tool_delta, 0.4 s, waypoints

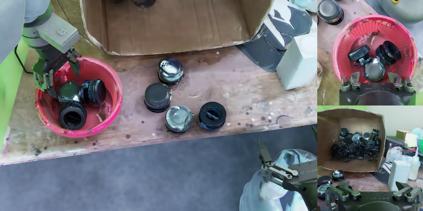R 241 816 329, -21 28 94, 98 0 22, 103. L -204 904 475, 7 99 -8, -61 -2 -79, 67. Camera 967, 0 90 43, 100 0 0

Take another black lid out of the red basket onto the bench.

L502499541502500498501
